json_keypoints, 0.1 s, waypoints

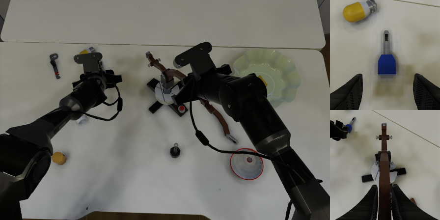R 432 -43 264, 51 40 -76, 62 -79 0, 12. L 530 230 58, 61 17 -77, 26 -97 0, 51. Camera 106 -16 863, 38 3 -93, 9 -100 0
{"right": {"points": [370.4, -91.1, 355.9, 421.9, -30.8, 264.5, 441.3, -55.7, 264.5]}, "left": {"points": [456.2, 210.4, 150.4, 539.2, 195.8, 57.8, 520.8, 264.6, 57.9]}}

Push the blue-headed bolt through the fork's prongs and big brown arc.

{"right": {"points": [370.9, -91.6, 355.5, 425.0, -35.4, 263.7, 437.5, -51.0, 263.7]}, "left": {"points": [471.1, 211.9, 135.4, 554.0, 196.9, 42.8, 535.9, 266.1, 42.9]}}
